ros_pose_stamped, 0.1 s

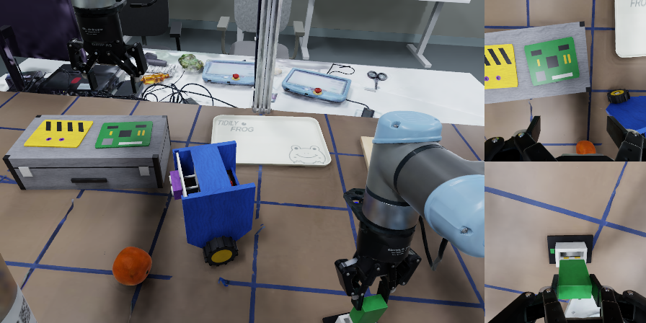R 243 -196 119, -25 -7 -97, 28 -96 0, 45. L 576 333 297, 0 0 -100, 1 -100 0, 88. Camera -30 24 642, 76 3 -65, 7 -100 4
right_pose: {position: {x: 0.2428, y: -0.1963, z: 0.1191}, orientation: {x: 0.981, y: 0.141, z: -0.130, w: 0.018}}
right_gripper: {position: 0.0445}
left_pose: {position: {x: 0.5764, y: 0.3331, z: 0.2973}, orientation: {x: -1.000, y: -0.004, z: 0.002, w: 0.001}}
left_gripper: {position: 0.0876}

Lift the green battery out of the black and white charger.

right_pose: {position: {x: 0.2426, y: -0.1962, z: 0.1260}, orientation: {x: 0.981, y: 0.142, z: -0.131, w: 0.018}}
right_gripper: {position: 0.0048}
left_pose: {position: {x: 0.5763, y: 0.3332, z: 0.2973}, orientation: {x: -1.000, y: -0.004, z: 0.002, w: 0.001}}
